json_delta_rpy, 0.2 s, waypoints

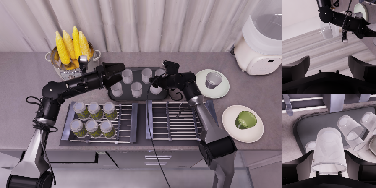R 494 -96 143, 47 34 -82, -3 93 37, 58. L 390 67 370, 44 -89 -10, 23 22 -95, 85. Camera 10 -11 859, 51 1 -86, -1 -100 -1

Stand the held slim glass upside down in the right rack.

{"right": {"position": {"x": -16.3, "y": 10.3, "z": 24.2}, "rotation": {"roll": 12.6, "pitch": 4.4, "yaw": -4.5}, "grip": 0.51}, "left": {"position": {"x": -2.9, "y": -6.0, "z": -4.1}, "rotation": {"roll": -0.6, "pitch": 0.1, "yaw": -0.7}, "grip": 0.99}}
